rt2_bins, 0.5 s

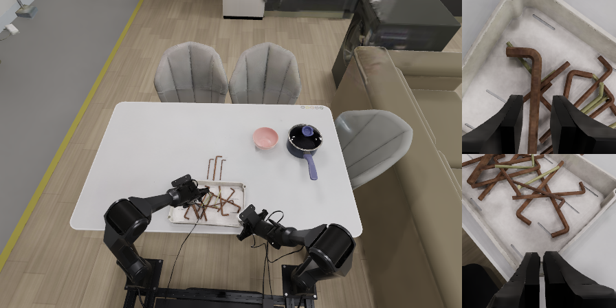R 203 -80 54, 48 50 -72, 72 -69 0, 2. L 283 142 51, 27 12 -95, 48 -88 3, 25. Camera -140 -42 1045, 56 2 -83, 4 -100 0

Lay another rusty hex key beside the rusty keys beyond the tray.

0 128 128 128 128 128 128 247 129 128 125 127 128 129 172
